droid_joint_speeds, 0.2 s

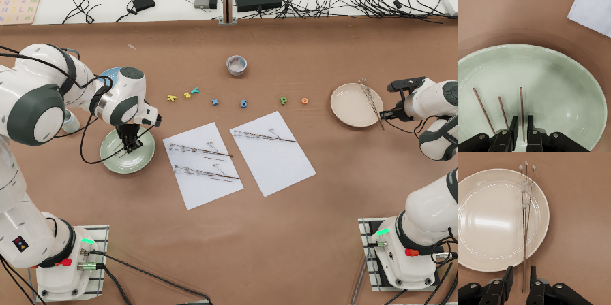R joints 9 5 -32 -162 -63 196 34, 416 -559 81, 39 6 -92, 15 -99 0, 25. L joints -48 17 21 -143 2 140 19, 350 379 22, -22 24 -94, -75 -66 1, 16. Camera -238 22 1154, 44 -1 -90, -3 -100 -1

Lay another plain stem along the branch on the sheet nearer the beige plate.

[0.00, 0.00, 0.00, 0.00, 0.00, 0.00, 0.00, 0.72, 0.00, 0.06, -0.01, 0.03, -0.03, 0.03, 0.02, 0.84]
